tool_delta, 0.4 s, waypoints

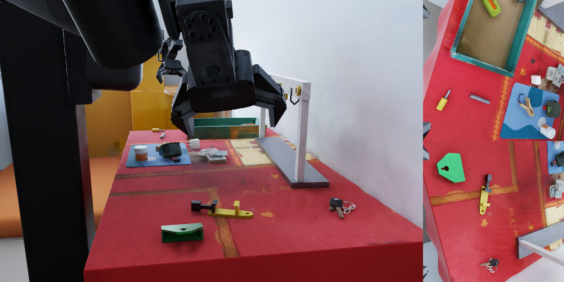R 30 108 495, 18 77 62, 98 -15 -11, 107. L -165 140 1579, 18 81 -56, -90 -9 -42, 107. Camera 334, 0 24 97, 100 0 0

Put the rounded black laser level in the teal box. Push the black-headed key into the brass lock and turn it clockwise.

R486516519485504496500 L526518538502502500500
